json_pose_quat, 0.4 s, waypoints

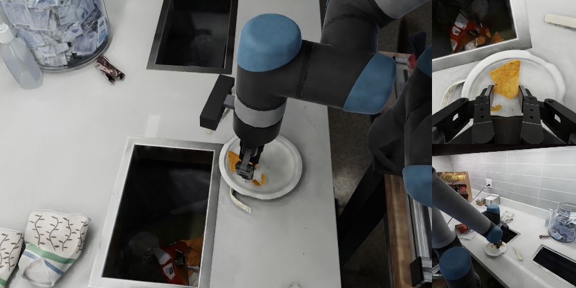R 293 97 23, 1 0 -100, -19 -98 0, 35. Camera 297 491 652, 8 -56 -83, -99 -15 0
{"arm": {"position": [0.293, 0.097, 0.023], "rotation": [0.001, 0.996, -0.095, 0.003], "gripper": 0.035}}

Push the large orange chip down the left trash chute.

{"arm": {"position": [0.309, 0.104, 0.059], "rotation": [0.000, 0.995, -0.097, 0.001]}}
